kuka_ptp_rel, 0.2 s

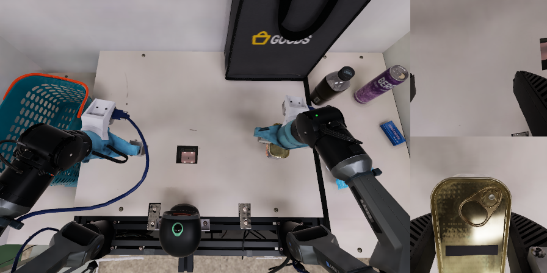R joints 12 82 -56 -2 62 23, 263 -238 242, 13 -2 -99, -14 -99 0, 57. L joints -24 71 -56 4 65 -13, 244 205 281, 27 -4 -96, -17 -98 0, 96. Camera 107 -24 835, 28 0 -96, 1 -100 0

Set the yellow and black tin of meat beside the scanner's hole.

R: PTP_REL {A1 11.92, A2 3.88, A3 -2.61, A4 -1.15, A5 0.35, A6 14.26}
R: GRIP(16.5)
L: GRIP(96.6)
